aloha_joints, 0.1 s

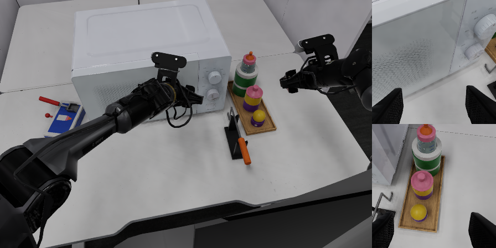R joints -21 70 -58 27 44 -41, 342 -359 253, 66 8 -74, 12 -99 0, 72. L joints -51 107 -86 31 34 -42, 384 -40 224, 66 -31 -68, -44 -90 -1, 60. Camera -142 37 796, 58 -12 -80, -19 -98 0
[-0.892, 1.869, -1.500, 0.547, 0.589, -0.737, 0.60, -0.371, 1.229, -1.005, 0.467, 0.766, -0.712, 0.72]

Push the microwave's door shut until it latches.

[-0.924, 1.820, -1.439, 0.578, 0.565, -0.767, 0.60, -0.371, 1.229, -1.005, 0.467, 0.766, -0.712, 0.72]
